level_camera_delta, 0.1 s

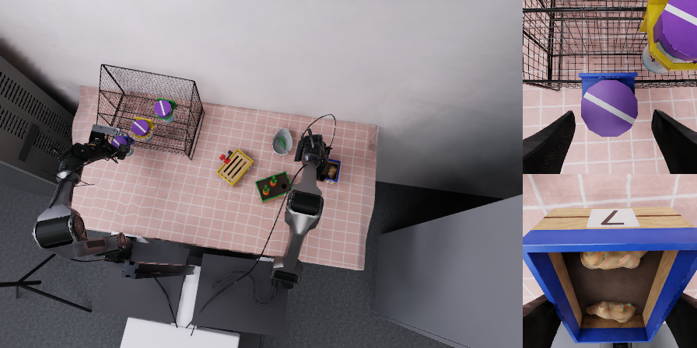R 248 1152 377, 35 93 -10, 24 1 97, 84. L -522 1058 428, 11 87 47, 98 -1 -21, 75. Camera 1212, 1 96 29, 100 -1 0

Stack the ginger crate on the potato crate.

R480455497501482500459 L498482476501498500501
